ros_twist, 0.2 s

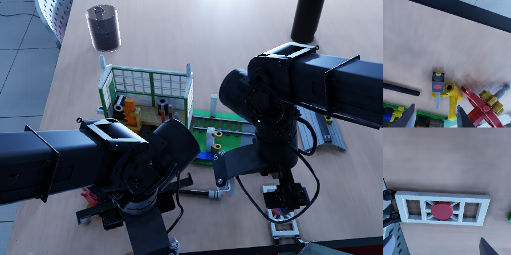R 318 -136 65, -2 -18 -98, 100 2 -3, 72. L 296 103 61, 39 12 -91, -32 95 -1, 36. Camera -55 22 601, 70 -2 -72, -3 -100 0

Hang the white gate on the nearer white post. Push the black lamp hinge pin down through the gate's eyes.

right_twist: {linear: {x: -0.003, y: -0.007, z: -0.053}, angular: {x: 0.00, y: 0.00, z: 0.00}}
right_gripper: {position: 0.072}
left_twist: {linear: {x: 0.026, y: 0.003, z: -0.047}, angular: {x: 0.00, y: 0.00, z: 0.00}}
left_gripper: {position: 0.036}
